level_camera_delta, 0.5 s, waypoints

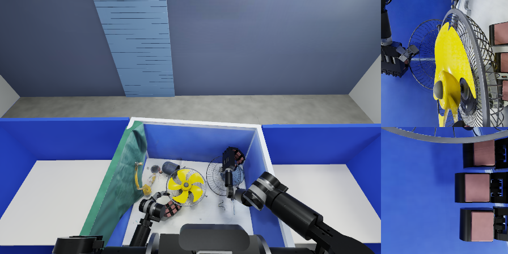R 350 1217 719, 12 85 51, 62 -47 63, 10, tips -20 93 160, -34 106 136, -40 120 108, -37 139 83. L -141 1307 498, -2 38 93, -76 -61 23, 59, tips -26 -97 157, -15 -162 173, -21 -184 148, -29 -195 116. Camera 1421, 0 75 66, 100 1 0

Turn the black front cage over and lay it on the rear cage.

R460410499523475444499t500500500i501501501r500500500 L500500500500500500499t499500500i500500500m500500500r500499500
